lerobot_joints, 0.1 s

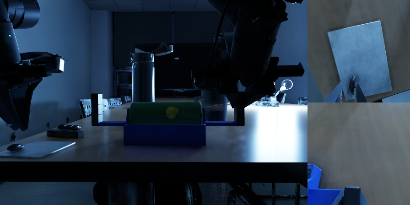R joints 30 101 62 -5 26 23, 432 -140 75, 75 -7 -66, -8 -100 2, 14. L joints -11 96 65 -41 3 10, 344 223 47, 25 -13 -96, -36 -93 3, 15. Camera -48 -3 92, 100 4 -4, 4 -100 0
{"right_j1.pos": 29.6, "right_j2.pos": 101.2, "right_j3.pos": 61.8, "right_j4.pos": -5.4, "right_j5.pos": 26.2, "right_j6.pos": 23.5, "right_grip.pos": 16, "left_j1.pos": -11.4, "left_j2.pos": 96.4, "left_j3.pos": 64.8, "left_j4.pos": -41.3, "left_j5.pos": 3.4, "left_j6.pos": 10.5, "left_grip.pos": 18}

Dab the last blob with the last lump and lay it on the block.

{"right_j1.pos": 29.6, "right_j2.pos": 101.2, "right_j3.pos": 61.8, "right_j4.pos": -5.4, "right_j5.pos": 26.2, "right_j6.pos": 23.5, "right_grip.pos": 0, "left_j1.pos": -11.9, "left_j2.pos": 94.7, "left_j3.pos": 62.0, "left_j4.pos": -39.7, "left_j5.pos": 2.1, "left_j6.pos": 10.2, "left_grip.pos": 19}
